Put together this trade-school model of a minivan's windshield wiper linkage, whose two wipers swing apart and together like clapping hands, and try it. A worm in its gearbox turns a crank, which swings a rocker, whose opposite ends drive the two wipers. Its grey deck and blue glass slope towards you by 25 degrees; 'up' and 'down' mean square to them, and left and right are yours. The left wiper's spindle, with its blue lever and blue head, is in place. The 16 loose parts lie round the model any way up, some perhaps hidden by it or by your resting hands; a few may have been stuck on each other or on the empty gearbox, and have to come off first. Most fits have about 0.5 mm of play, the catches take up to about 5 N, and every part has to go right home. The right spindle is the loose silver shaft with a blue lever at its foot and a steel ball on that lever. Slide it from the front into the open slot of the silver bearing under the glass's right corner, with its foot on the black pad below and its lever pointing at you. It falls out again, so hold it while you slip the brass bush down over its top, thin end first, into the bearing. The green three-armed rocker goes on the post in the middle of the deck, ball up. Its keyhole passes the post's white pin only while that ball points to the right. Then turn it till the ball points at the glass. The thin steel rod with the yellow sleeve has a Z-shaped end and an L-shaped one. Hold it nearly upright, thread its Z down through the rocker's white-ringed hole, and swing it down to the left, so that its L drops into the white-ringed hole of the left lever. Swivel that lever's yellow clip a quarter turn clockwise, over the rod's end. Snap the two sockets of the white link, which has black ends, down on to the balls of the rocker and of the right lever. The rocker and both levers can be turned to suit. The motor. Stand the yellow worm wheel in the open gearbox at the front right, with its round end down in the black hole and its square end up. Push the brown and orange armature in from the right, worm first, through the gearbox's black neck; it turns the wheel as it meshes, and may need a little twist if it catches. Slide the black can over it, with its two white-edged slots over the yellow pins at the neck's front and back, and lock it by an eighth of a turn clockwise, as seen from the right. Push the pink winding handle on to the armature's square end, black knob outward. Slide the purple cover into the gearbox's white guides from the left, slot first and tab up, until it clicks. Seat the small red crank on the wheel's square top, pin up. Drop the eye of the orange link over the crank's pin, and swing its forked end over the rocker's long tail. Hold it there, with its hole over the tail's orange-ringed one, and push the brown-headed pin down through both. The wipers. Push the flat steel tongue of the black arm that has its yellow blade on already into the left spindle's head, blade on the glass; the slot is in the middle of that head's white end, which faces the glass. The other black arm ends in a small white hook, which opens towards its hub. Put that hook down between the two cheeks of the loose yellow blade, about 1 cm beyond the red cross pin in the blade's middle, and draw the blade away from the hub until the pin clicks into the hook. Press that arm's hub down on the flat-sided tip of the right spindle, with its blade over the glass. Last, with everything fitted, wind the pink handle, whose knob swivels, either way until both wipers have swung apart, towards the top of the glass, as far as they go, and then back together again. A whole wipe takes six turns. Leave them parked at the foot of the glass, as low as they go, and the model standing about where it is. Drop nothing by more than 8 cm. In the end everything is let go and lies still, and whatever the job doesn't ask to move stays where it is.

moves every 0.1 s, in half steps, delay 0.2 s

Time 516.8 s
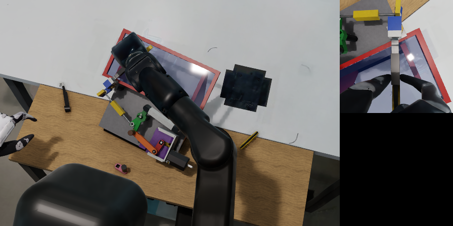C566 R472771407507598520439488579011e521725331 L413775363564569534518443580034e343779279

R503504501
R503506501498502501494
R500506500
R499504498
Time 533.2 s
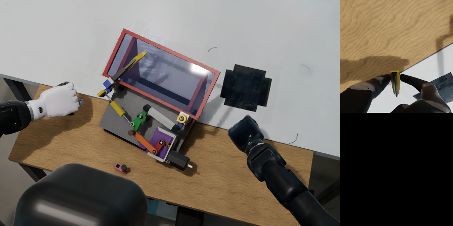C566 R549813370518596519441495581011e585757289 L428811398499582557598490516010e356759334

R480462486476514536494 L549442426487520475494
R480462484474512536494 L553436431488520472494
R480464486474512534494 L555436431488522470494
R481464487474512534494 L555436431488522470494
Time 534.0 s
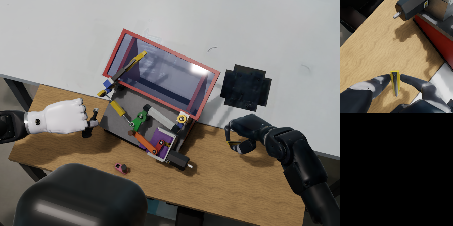C566 R539798362464592483458501591011e585752290 L449786369547582534588452495010e353753332

R474472486473504539494 L558438442489520468494
R472474486474504541494e488530508 L562440441488522466494
R473476484474504541494e487532506 L563438443488520466494
R472486480469502540494 L565440442489520468494
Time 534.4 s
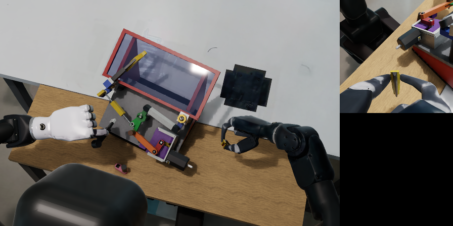C566 R534789359439573469460506591011e584754291 L460774357567572519574434489010e355754335

R473486482469500540494 L565440442490522465494e548532536
R472480486472500543494 L565440444490522463494e558536539
R470480485474500543494 L566444446491522467494
R469484483474500543494 L569446447491522467494
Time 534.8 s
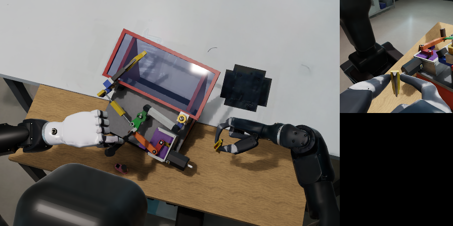C566 R528781355420541457457510590011e582759292 L473760345585552502552416485010e365762341

R471484482472498543494 L569446449490522465494
R471486482473498545494 L565452455491520467494
R469486483475498544494 L561458462494516470494
R468488481477496544494e485538494 L551464470496514476494
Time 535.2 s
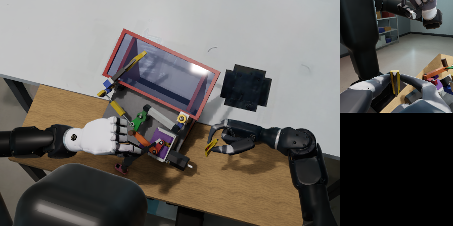C566 R523775352413512452453510588011e580765292 L484751337593535488533407485010e377769347

R468488481478494546494e483540493 L543468473497512480494
R470484485480496547494 L526482485500506487494
R467482484480496547494 L512492492500502494494
R464488483480494547494
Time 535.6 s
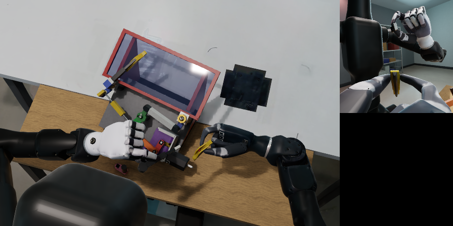C566 R518769349416477451448506585011e577773291 L493745331596520479518403486010e390776350

R464488483481494549494
R465490484483494548494
R464490483483494550494
R465490484483494550494
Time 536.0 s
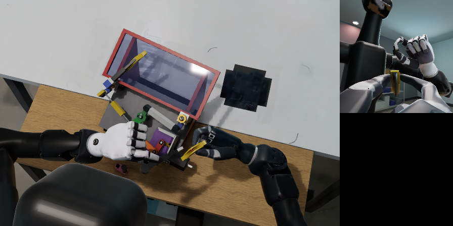C566 R513763346431446452445497583011e571783288 L494744331596519478516402486010e392777351

R465490484486494551494
R468492488488496551494
R469492489488496551494
R473482488492498532494
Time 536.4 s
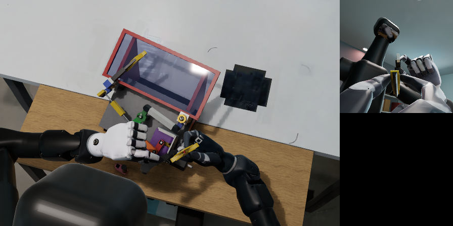C566 R509759343455422456445485582011e562794286 L494744331596519479516402486010e392777351

R479470488496498512494
R493478492 Le499490504
R499494496 Le499490504
R499504503
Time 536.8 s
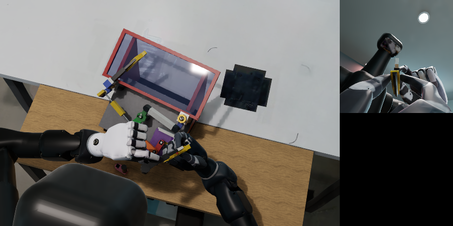C566 R505753341471414458448477582011e555801284 L494744331596517479515402486010e392777351

R499504503
R499504503
R499504503
hold
hold
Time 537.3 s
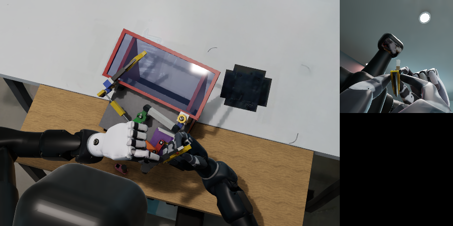C566 R505753341471414458448478582011e555800284 L494744331596518479515402485010e392776351

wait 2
R496498499496498499494
R493494498491494499494
R494492494489492499494
R494494494489494499494
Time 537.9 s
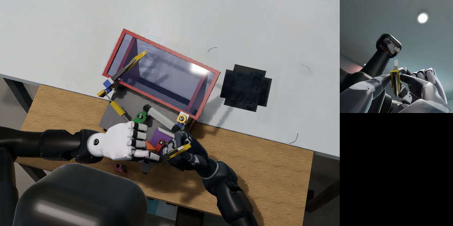C566 R504753342471413460448480583011e555800284 L494744331596518479515402485010e392776351

R497494492494496500494
R500492494
R501494497
hold
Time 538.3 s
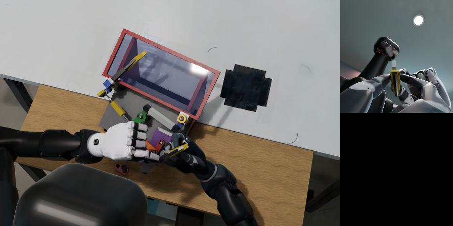C566 R503752341472411464445485582011e556800282 L494744331596518479515402485010e392776351

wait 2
R501500497499498496494
R501498496496498495494
R503496497
R501496497
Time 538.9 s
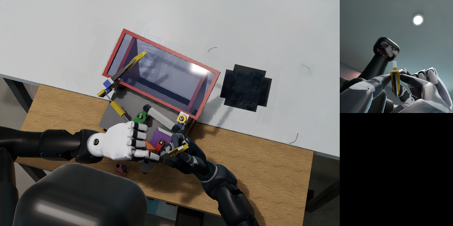C566 R503751340471411465444487582011e557800282 L494744331596518479515402485010e392776351

R499498498
R499496498
R500496500
R500496500
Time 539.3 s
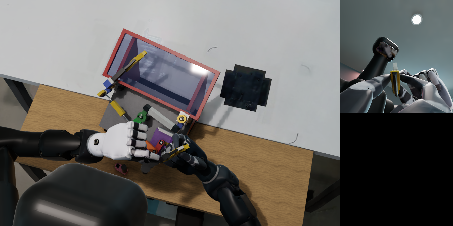C566 R503751340470411466444487582011e558799281 L494744331596518479515402485010e392776351

hold
hold
hold
hold
